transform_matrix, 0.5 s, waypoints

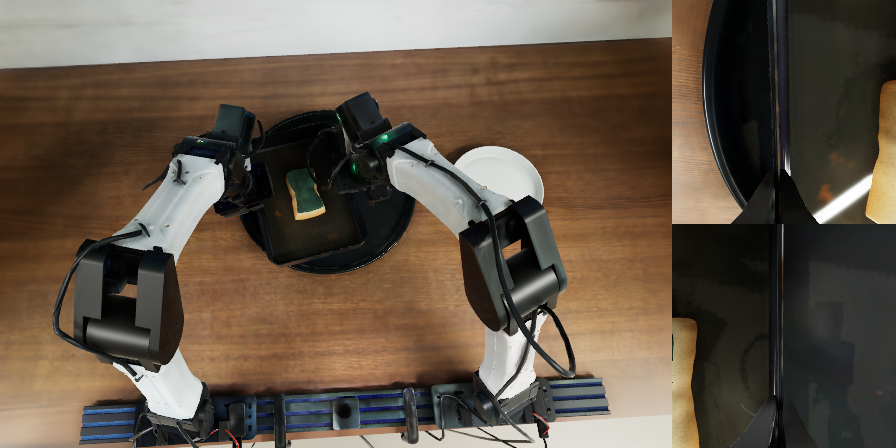R 410 -31 86, 30 22 -93, 20 -97 -16, 3. L 372 145 88, 17 -12 -98, 22 -96 16, 3. Camera -4 13 929, 36 -2 -93, -5 -100 0
right matrix: 0.934 0.201 0.296 0.410 0.138 -0.966 0.220 -0.031 0.330 -0.164 -0.930 0.086; gripper: 0.003
left matrix: 0.961 0.219 0.167 0.372 0.241 -0.963 -0.122 0.145 0.134 0.158 -0.978 0.088; gripper: 0.003

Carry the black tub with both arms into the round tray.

right matrix: 0.929 0.178 0.323 0.438 0.098 -0.964 0.248 -0.072 0.356 -0.199 -0.913 0.075; gripper: 0.000
left matrix: 0.963 0.180 0.200 0.407 0.211 -0.966 -0.148 0.103 0.167 0.185 -0.969 0.077; gripper: 0.001
